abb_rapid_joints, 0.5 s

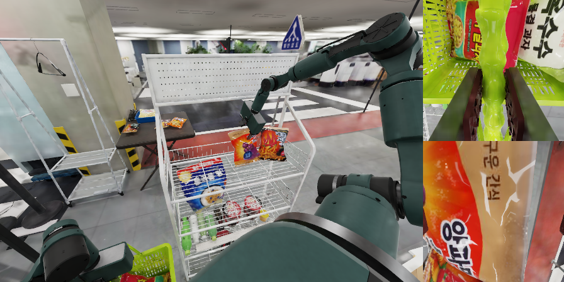R joints 57 51 85 80 -39 38 -77, 522 -607 1083, 39 -15 -91, 85 -32 42, 86. L joints -122 -102 156 -100 -29 121 118, 404 109 855, -1 0 -100, 31 95 0, 13. Base. Head -39 32. Camera 93 -34 1437, 67 -53 -51, -63 -78 -1
T_ROB_R: MoveAbsJ [57.4,50.7,84.8,79.6,-38.9,38.4,-77.2], vmax, fine, tool0;
T_ROB_R: g_MoveTo 85.6;
T_ROB_L: MoveAbsJ [-121.9,-101.6,156.1,-100.3,-29.2,121.1,118.0], vmax, fine, tool0;
T_ROB_L: g_MoveTo 12.6;
Set_base [0.0,0.0,0.0];
Set_head [-38.9,31.5];

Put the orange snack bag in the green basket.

T_ROB_R: MoveAbsJ [52.9,50.4,87.9,73.4,-34.9,50.9,-81.0], vmax, fine, tool0;
T_ROB_R: g_MoveTo 85.7;
T_ROB_L: MoveAbsJ [-122.2,-101.6,156.1,-100.4,-29.1,121.0,118.1], vmax, fine, tool0;
T_ROB_L: g_MoveTo 0.0;
Set_head [-38.9,31.6];
